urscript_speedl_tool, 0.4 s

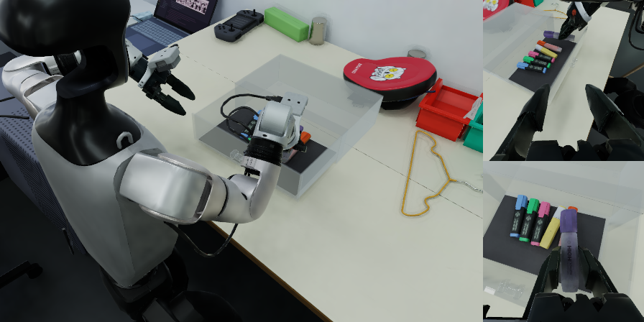R 108 592 663, 25 76 60, 92 1 -39, 24. L -120 517 708, 78 59 -20, -23 -1 -97, 52. Camera 667, 0 70 71, 100 0 0

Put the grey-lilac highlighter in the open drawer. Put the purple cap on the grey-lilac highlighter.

speedl(in_tool([0.010, 0.039, 0.063, -0.66, -0.08, 0.15]), a=5) # right
rq_move(235) # right
speedl(in_tool([0.001, 0.000, 0.001, 0.01, 0.00, 0.00]), a=5) # left
rq_move(94) # left
